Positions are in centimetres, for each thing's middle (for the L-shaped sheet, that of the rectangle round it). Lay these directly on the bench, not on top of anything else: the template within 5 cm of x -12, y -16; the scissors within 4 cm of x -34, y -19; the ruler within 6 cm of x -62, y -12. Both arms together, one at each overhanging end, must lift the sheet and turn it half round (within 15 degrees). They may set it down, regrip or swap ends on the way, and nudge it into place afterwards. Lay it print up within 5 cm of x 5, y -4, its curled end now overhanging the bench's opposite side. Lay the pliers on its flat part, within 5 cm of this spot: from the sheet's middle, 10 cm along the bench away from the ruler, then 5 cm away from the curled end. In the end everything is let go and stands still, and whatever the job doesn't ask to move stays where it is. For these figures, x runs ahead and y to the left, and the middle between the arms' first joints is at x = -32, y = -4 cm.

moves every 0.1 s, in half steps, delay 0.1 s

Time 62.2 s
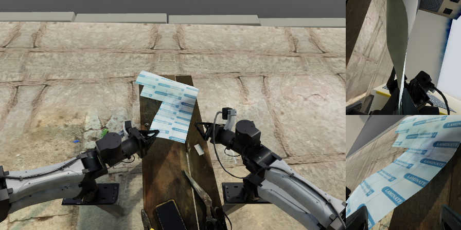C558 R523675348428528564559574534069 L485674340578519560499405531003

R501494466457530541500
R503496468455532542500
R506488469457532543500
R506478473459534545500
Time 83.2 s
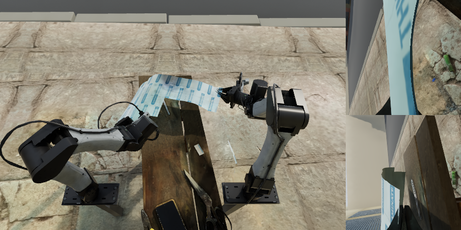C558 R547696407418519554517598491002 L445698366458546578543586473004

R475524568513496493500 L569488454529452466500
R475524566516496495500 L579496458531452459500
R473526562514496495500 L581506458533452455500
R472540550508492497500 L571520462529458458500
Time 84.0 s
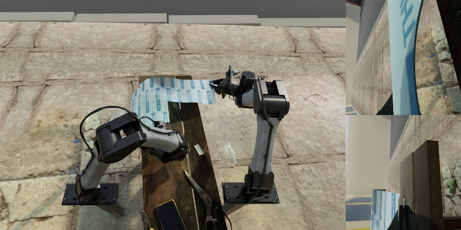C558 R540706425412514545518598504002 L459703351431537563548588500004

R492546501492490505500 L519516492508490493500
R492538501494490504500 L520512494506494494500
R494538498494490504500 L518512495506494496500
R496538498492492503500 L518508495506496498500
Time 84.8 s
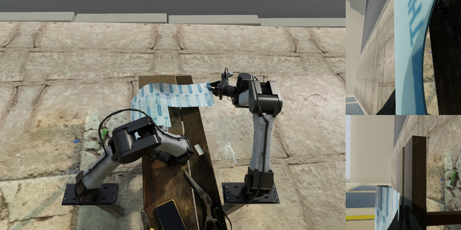C558 R538713427408511537514599505002 L461709349427534560545589504004

R500532496492496503500 L516502499504498498527
R500526494492498501500 L514500499504500498527
R499522492492500501500 L512500499502500498514
R500516494494500500500 L510502497
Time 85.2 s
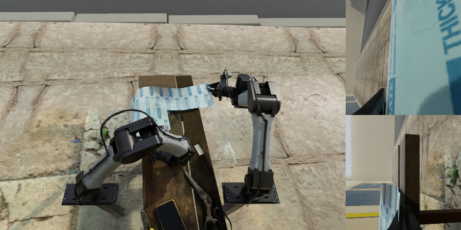C558 R538715427407511536513599504001 L461709349427533560546589506029

R500516494 L512502497
R500516494 L510502497
R500516494 L508502497
R500514494 L506502498
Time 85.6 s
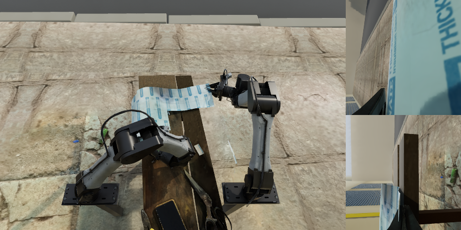C558 R538715427407511536513599503001 L462709349428533560546589506029

R500510496 L504502500
R500506496
R500506496
R500504496
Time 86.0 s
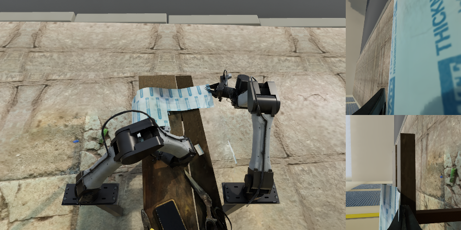C558 R538716427407512536513599503001 L463709349428534560546589506029

R500504496
R500504496
R500504496
R500504496
R500504496
R500504496
R500504496
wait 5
L501500492
L505500484498500498500
L509500467496500496500
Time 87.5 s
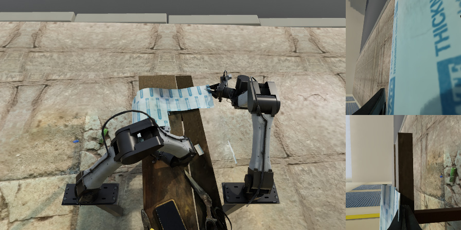C558 R538717427407512536513599501001 L463709349427534560546589506029

L514498449496502494500
L515496437494500494500
R500498504 L509492433493498492500
R502498504502500500538 L505486435489496487500
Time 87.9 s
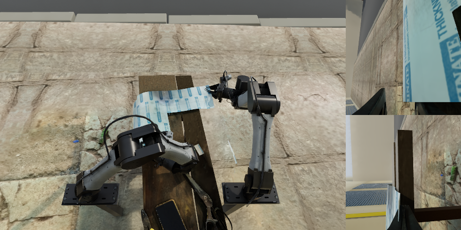C558 R538717426407512535513599501001 L466710343430536561548588502029

R500498504502500500538 L505478435483498483500
R500498504502500500521 L499464440474498474500
R500494506 L500452444465502467500
R506492504 L496454444458508471500
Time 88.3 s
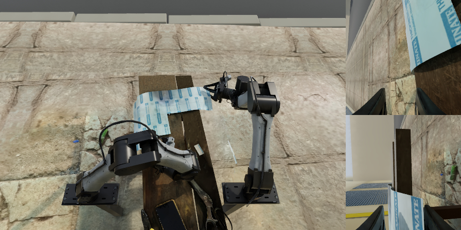C558 R538718426407512535513599501038 L469709335434547559556583496029

R512492503 L493462442452514480500
R524490496 L489476439447520492500
R533488491 L487484437446526498500
R547484488 L489488437446530500500
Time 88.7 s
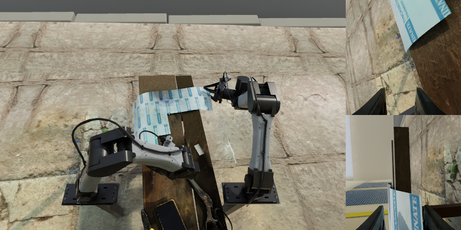C558 R539718425407512534513599499038 L471704328445566551565572476029

R553478486506502500500 L489488439446532500500
R555464484510500499500 L489488439448536498500
R553448484512498499500 L489488439450538498500
R553428488518498497500 L489488439452540496505
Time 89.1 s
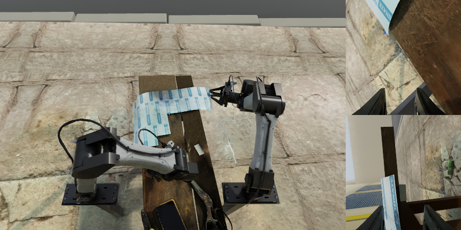C558 R547722422407514535512599493038 L471703320453578542559563450029

R554412492524498496500 L491490440452540496505
R542414495526496496500 L491492442453542494500
R532426495526496496500 L491492440453544494500
R518440501526496496500 L489492441455546493500
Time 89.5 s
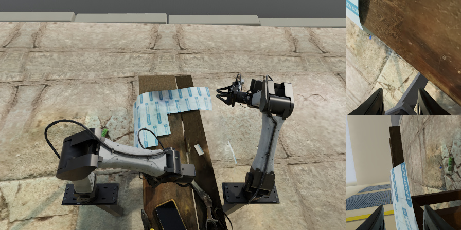C558 R554717419407514535511599491038 L472702313463587533549548428034

R511446507524498496500 L489492441457546491500
R507446509520498496500 L489492443459548489500
R507448509516500499500 L489492443459548489500
R507448509516500499500 L489494443461550489505
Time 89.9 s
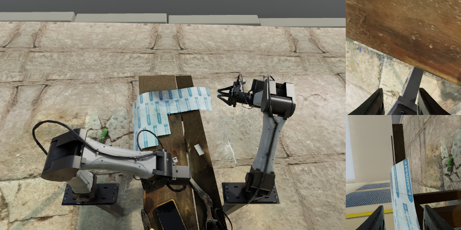C558 R555716418407513534512599495038 L472702305474594522531529410034

R507450509514500499500 L489496443461550489505
R506460504508500499500 L489496443463552487500
R504478502 L489494443465552485500
R502494500 L489494441465552485500
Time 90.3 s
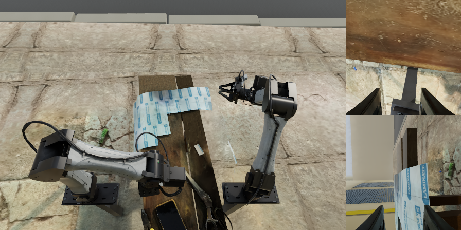C558 R556709420407511535513599503038 L473702299485598512510514401038

R500504498 L489494441467552485500
R500506498 L489496443469554482500
R500504498 L487496443469554482500
L485496443471554482500
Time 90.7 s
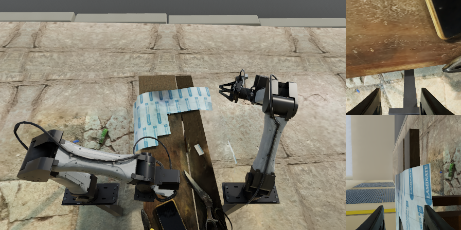C558 R556709420407511535513599503038 L474702293494600503490502401038

L487498443470554480500
L487498443470554480505
L485496443472556478505
L485496443472556478500
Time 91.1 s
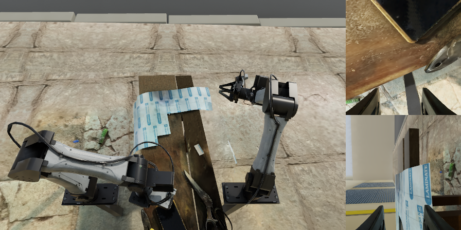C558 R556710420407512535513599502038 L475703287503600492466494406041

L485496443474556476500
L485496443474556476500
L483496443476556476500
L484496445476556474500
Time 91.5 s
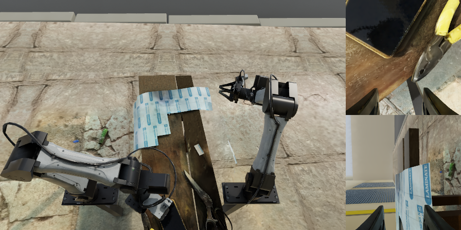C558 R556710420407512535513599502038 L476703281512597480440491420042

L482496447478552476500
L480494455482542481500
L481494459483536483500
L483494463485532483500
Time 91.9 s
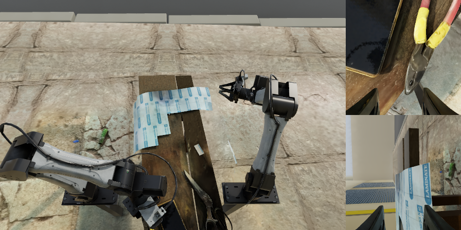C558 R556710420407512535513599502038 L476704276517595472426494433042

L483494463485534483500
L483494463485530485500
L483494465485528485500
L481494465485528485500
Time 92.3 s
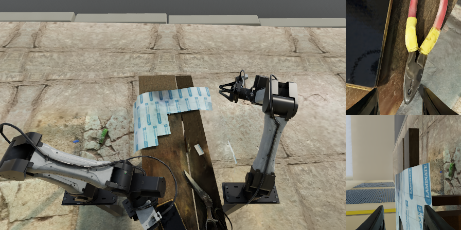C558 R556710420407512535513599502038 L476704273520592467418497443042

L482494471487522489500
L480494475487516493500
L482494479490512495500
L482492481490510497500
